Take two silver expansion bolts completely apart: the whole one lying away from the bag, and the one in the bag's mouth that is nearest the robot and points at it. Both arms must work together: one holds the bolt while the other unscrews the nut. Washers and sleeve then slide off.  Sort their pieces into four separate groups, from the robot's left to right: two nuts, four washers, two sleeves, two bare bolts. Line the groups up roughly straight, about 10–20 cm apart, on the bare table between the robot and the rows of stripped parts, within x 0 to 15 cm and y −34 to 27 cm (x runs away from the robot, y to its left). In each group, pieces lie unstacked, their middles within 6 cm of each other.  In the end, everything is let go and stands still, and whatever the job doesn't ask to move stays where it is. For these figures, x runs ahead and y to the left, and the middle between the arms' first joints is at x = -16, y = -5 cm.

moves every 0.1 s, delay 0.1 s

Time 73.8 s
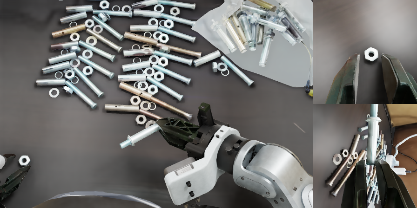C572 R502671301425548545478417551010e555650237 L450690291546564561580499440024e417633226

L508466496503503497500
L524462498508506491500
L536467504512508486500
L529480504510507489500
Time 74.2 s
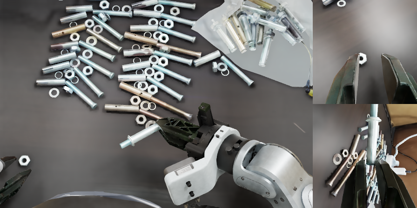C572 R502671301425548545478417551010e555650237 L453682289552560561577499436024e415628225

L530486498508509490500
L534486497509510489500
L528488498508508490500
L529489496508508490500
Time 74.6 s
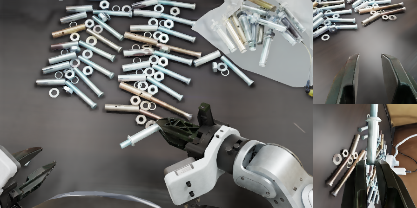C572 R502671301425548545478417551010e555650237 L464676290565545562570497428024e417633224

L533488496509510489500
L527490497507508491500
L527491495507508491500
L528490495507508490500
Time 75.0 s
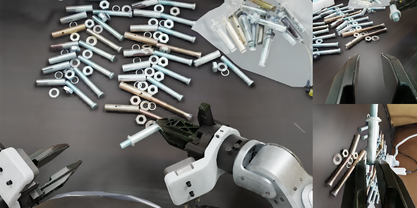C572 R502671301425548545478417551010e555650237 L473672290575531559562498422024e420639225

L528489497507508490500
L524493498505507493500
L521496499504505495500
L519497500503504495500
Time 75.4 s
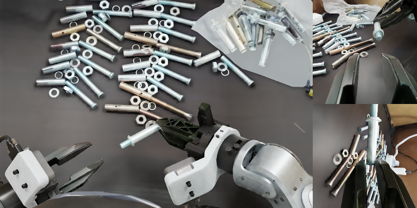C572 R502671301425548545478417551010e555650237 L482669290582519554555499417024e423644227

L516498499502503496500
L513499501501502498500
L511499502
L510501503
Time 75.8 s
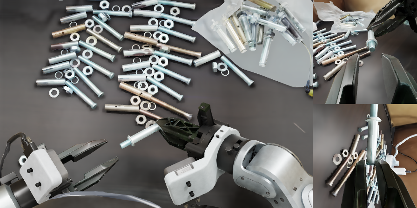C572 R502671301425548545478417551010e555650237 L487669291584514552552500415024e425647229

L510501503
L510501503
L508501502
L505501501
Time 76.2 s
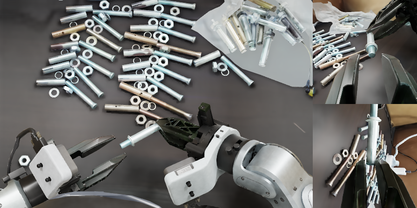C572 R502671301425548545478417551010e555650237 L489669292584515552552500415024e426648230

L503500500
L503499499
L503498499
L503498499
L503498499
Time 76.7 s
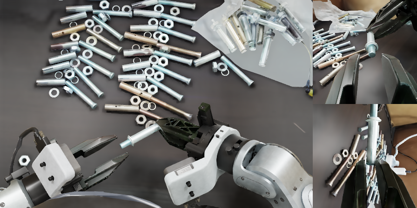C572 R502671301425548545478417551010e555650237 L490670292584515552552500415024e427649231

L502498500
hold
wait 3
L502500501500500499490
L503500503500501499490
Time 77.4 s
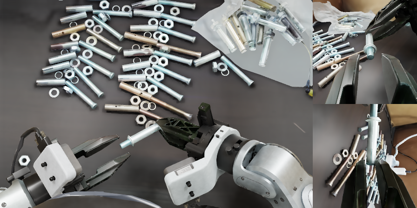C572 R502671301425548545478417551010e555650237 L490669292584514552552500415022e427649231

L503501503500501500494
L502503502
L503503501
L503503502
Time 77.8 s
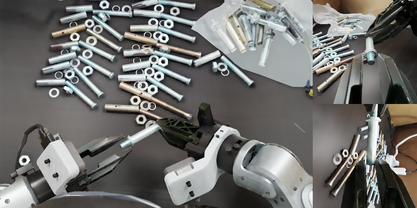C572 R502671301425548545478417551010e555650237 L492669293585513551551500414015e428650232

L502503502
L502503502
L501502501
L501502501
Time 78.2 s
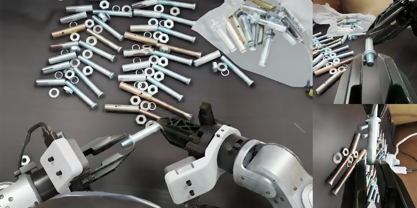C572 R503672301426549546478417552010e555650237 L493669294585513551551500414015e428650232

L500502500
hold
hold
L500502500
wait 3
L499501500
L499501500499500500492
L499501500499500500492
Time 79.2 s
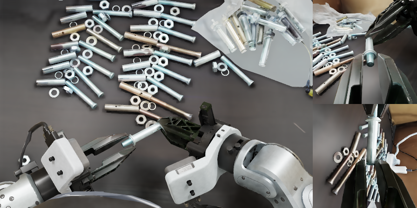C572 R503672301426549546478418552010e556650237 L493669294585514551551500414014e428651233

hold
hold
R499498500
R498498500 L498499499
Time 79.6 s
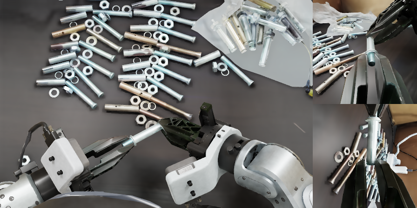C572 R503672301426549546477418552010e556650237 L493669294585514551551500414008e428650233

R498498500 L497499498
R498498500 L495499497
R499498501 L494499497
R500499502 L495499498
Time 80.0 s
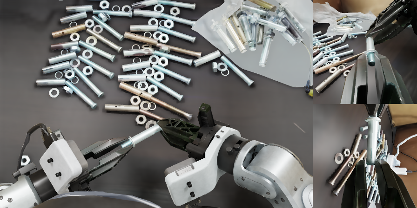C572 R502672300425549545477418552010e556650237 L492669293585514551551500414008e428650232

R501499502 L497499499
R502500503 L498500500
R502500503 L498500500
R502500502 L498500500
R502500502 L498500500
R502500502
